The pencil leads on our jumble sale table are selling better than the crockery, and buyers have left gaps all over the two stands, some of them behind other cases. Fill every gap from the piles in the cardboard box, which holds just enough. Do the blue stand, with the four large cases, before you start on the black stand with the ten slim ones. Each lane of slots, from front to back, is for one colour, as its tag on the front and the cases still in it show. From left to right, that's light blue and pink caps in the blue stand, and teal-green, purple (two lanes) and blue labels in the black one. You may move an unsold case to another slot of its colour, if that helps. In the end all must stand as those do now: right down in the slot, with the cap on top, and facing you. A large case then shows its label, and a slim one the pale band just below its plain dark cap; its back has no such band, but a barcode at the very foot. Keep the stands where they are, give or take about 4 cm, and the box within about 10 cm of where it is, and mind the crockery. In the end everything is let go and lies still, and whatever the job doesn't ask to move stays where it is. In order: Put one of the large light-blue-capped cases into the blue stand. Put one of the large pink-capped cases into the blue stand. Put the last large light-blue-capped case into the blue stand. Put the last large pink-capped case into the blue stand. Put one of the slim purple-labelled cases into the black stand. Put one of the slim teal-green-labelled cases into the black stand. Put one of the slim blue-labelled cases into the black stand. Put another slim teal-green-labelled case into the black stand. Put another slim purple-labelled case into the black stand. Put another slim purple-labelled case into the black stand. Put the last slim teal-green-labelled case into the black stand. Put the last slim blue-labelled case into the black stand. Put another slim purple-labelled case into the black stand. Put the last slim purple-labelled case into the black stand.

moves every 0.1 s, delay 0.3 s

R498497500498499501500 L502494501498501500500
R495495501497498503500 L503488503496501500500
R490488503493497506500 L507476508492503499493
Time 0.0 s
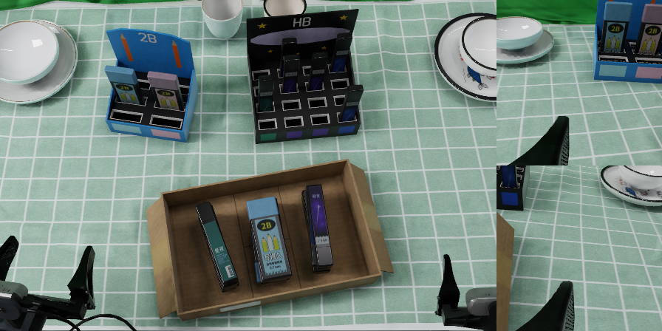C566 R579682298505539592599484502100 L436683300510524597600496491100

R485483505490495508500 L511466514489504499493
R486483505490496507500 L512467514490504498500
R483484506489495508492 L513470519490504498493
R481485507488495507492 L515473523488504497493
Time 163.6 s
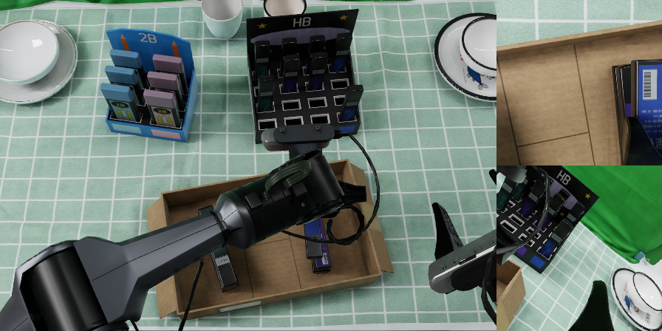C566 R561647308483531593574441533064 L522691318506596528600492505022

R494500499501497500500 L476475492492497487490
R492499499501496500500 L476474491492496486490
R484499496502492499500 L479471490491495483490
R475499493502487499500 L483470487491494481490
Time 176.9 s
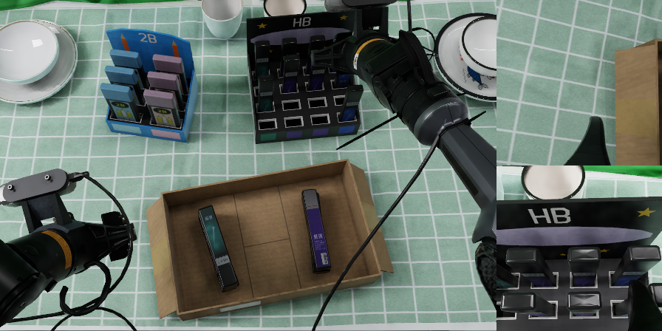C566 R538676379493576565599500511023 L455675300508589545596481520063

R500507500
R500506500
R499507500
R500508500
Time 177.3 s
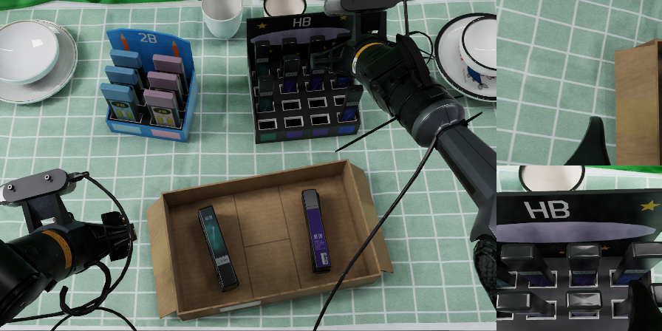C566 R538679379493576565599500511023 L455675300508589545596481520063

R500507501
R499507500
R499507500
R500506500
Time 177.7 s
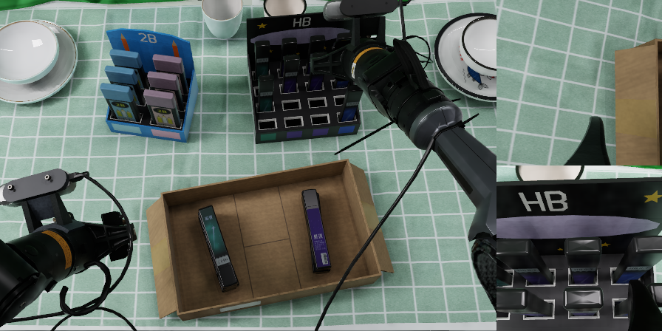C566 R538681379493576565599500510023 L455675300508589545596481520063

R499507500
R499508500
R499507500
R499504500
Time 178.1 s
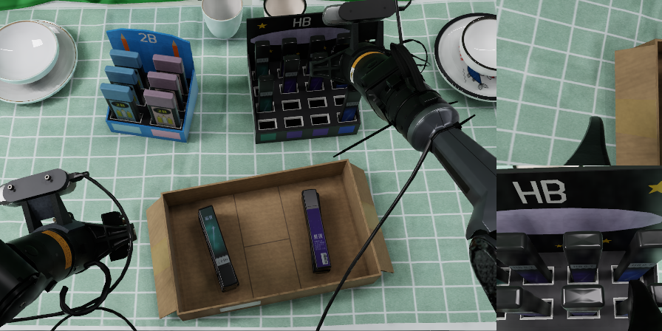C566 R538683379493576565599500510023 L455675300508589545596481520063

hold
hold
hold
R500501500500500500514 L506500501498500499500
